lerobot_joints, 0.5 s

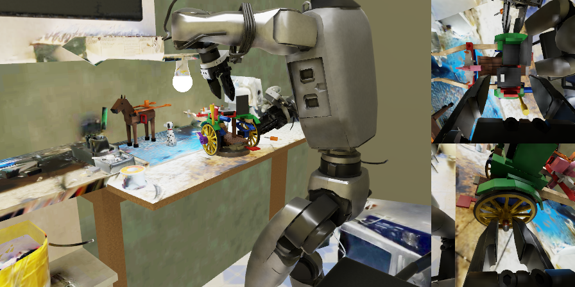R joints -50 -63 99 -6 29 -30 -11, 202 -45 48, 37 83 -42, 92 -27 27, 18. L joints -95 60 -74 -18 -37 49 -63, 239 43 154, -14 -36 -92, -96 28 4, 56. Camera -363 749 302, 64 -71 -29, -74 -67 0
{"right_j1.pos": -49.9, "right_j2.pos": -63.1, "right_j3.pos": 98.9, "right_j4.pos": -6.2, "right_j5.pos": 28.7, "right_j6.pos": -30.0, "right_j7.pos": -11.0, "right_grip.pos": 23, "left_j1.pos": -95.4, "left_j2.pos": 59.6, "left_j3.pos": -73.5, "left_j4.pos": -17.8, "left_j5.pos": -37.3, "left_j6.pos": 48.5, "left_j7.pos": -63.4, "left_grip.pos": 69}

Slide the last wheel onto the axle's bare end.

{"right_j1.pos": -49.7, "right_j2.pos": -62.9, "right_j3.pos": 98.7, "right_j4.pos": -5.8, "right_j5.pos": 28.4, "right_j6.pos": -30.4, "right_j7.pos": -11.1, "right_grip.pos": 41, "left_j1.pos": -95.4, "left_j2.pos": 59.6, "left_j3.pos": -73.5, "left_j4.pos": -17.8, "left_j5.pos": -37.3, "left_j6.pos": 48.5, "left_j7.pos": -63.4, "left_grip.pos": 70}
